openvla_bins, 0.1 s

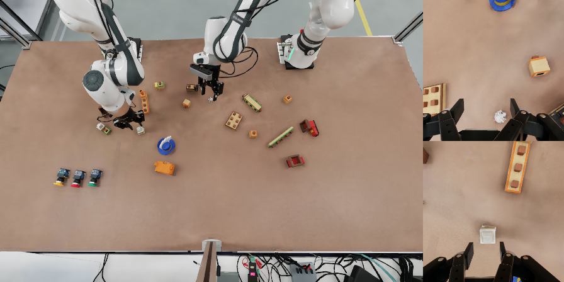R -372 -75 941, 2 35 94, 92 -37 12, 46. L -13 -227 986, -10 74 67, -76 -49 42, 76. Camera 928, -2 -33 -94

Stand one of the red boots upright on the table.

128 128 128 128 128 128 131 139 131 126 131 134 128 219
